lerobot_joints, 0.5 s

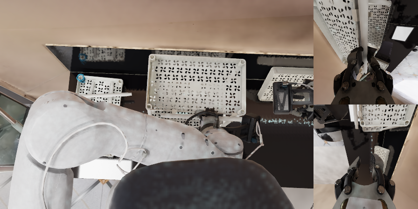R joints -68 19 82 -119 13 -56 70, 300 -341 355, 4 27 -96, 99 -15 0, 30. L joints -30 -104 18 -103 7 22 -70, 299 -133 274, 49 -8 -87, -86 13 -50, 10. Camera 189 14 1064, 20 -2 -98, -10 -99 0
{"right_j1.pos": -68.0, "right_j2.pos": 18.7, "right_j3.pos": 81.8, "right_j4.pos": -118.6, "right_j5.pos": 12.6, "right_j6.pos": -55.6, "right_j7.pos": 69.6, "right_grip.pos": 25, "left_j1.pos": -30.4, "left_j2.pos": -103.9, "left_j3.pos": 18.0, "left_j4.pos": -102.7, "left_j5.pos": 7.0, "left_j6.pos": 21.5, "left_j7.pos": -69.9, "left_grip.pos": 8}

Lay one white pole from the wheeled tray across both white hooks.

{"right_j1.pos": -68.0, "right_j2.pos": 18.7, "right_j3.pos": 81.8, "right_j4.pos": -118.6, "right_j5.pos": 12.6, "right_j6.pos": -55.6, "right_j7.pos": 69.6, "right_grip.pos": 25, "left_j1.pos": -29.4, "left_j2.pos": -104.8, "left_j3.pos": 19.8, "left_j4.pos": -102.9, "left_j5.pos": 8.0, "left_j6.pos": 23.1, "left_j7.pos": -68.9, "left_grip.pos": 0}
